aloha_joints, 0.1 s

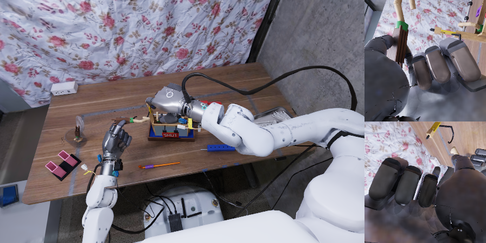R joints 10 -61 -76 -161 -40 -47 40, 433 52 377, 42 25 -87, -80 -36 -48, 29, tips -46 -136 236, -45 -174 240, -20 -140 138, -1 -141 133, 16 -150 128. L joints 87 20 -2 -124 -50 -2 -4, 474 185 306, 32 -78 53, 83 -4 -56, 13, tips -80 150 210, -81 178 216, -43 153 124, -25 150 119, -9 162 112. Camera 41 38 878, 56 -10 -83, -18 -98 0
[1.511, 0.342, -0.038, -2.165, -0.868, -0.031, -0.064, 0.14, -0.080, 0.150, 0.210, -0.081, 0.178, 0.216, -0.043, 0.153, 0.124, -0.025, 0.150, 0.119, -0.009, 0.162, 0.112, 0.176, -1.060, -1.320, -2.810, -0.702, -0.823, 0.690, 0.30, -0.046, -0.136, 0.236, -0.045, -0.174, 0.240, -0.020, -0.140, 0.138, -0.001, -0.141, 0.133, 0.016, -0.150, 0.128]

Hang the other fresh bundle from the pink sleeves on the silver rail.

[1.514, 0.238, 0.075, -2.184, -1.050, 0.022, -0.003, 0.00, -0.080, 0.150, 0.210, -0.081, 0.178, 0.216, -0.043, 0.153, 0.124, -0.025, 0.150, 0.119, -0.009, 0.162, 0.112, 0.176, -1.060, -1.320, -2.810, -0.702, -0.823, 0.690, 0.33, -0.046, -0.136, 0.236, -0.045, -0.174, 0.240, -0.020, -0.140, 0.138, -0.001, -0.141, 0.133, 0.016, -0.150, 0.128]
